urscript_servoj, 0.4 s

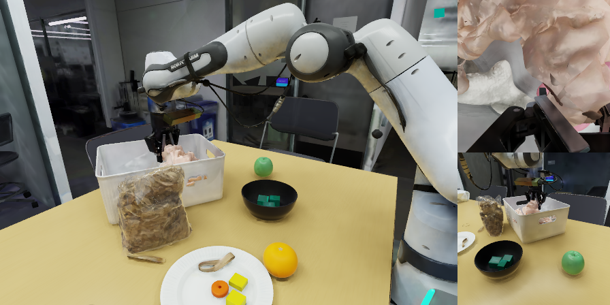R joints -4 40 1 -70 -1 115 2, 761 -45 127, 4 -1 -100, 10 100 -1, 43. Camera 180 581 451, 43 -83 -35, -89 -46 0
servoj([-0.0659, 0.6897, 0.0135, -1.2293, -0.0196, 2.0087, 0.0412])
rq_move(129)

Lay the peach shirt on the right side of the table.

servoj([-0.0733, 0.4493, 0.0158, -1.3498, -0.0106, 1.9984, 0.0329])
rq_move(245)
